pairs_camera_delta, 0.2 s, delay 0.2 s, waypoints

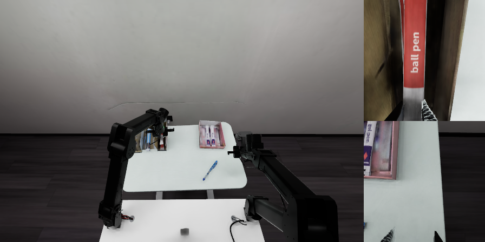R 318 166 799, 3 11 99, 100 -1 -3, 34. L -132 102 953, 1 52 85, 100 -6 3, 17. Camera 863, -3 -64 -77

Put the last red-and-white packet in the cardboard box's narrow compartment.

R: position x=+0 y=-1 z=+1 rotation rx=+0.0 ry=-0.2 rz=+0.4 grip=-1 | L: position x=-2 y=+5 z=+3 rotation rx=-0.5 ry=-0.4 rz=+0.0 grip=+4
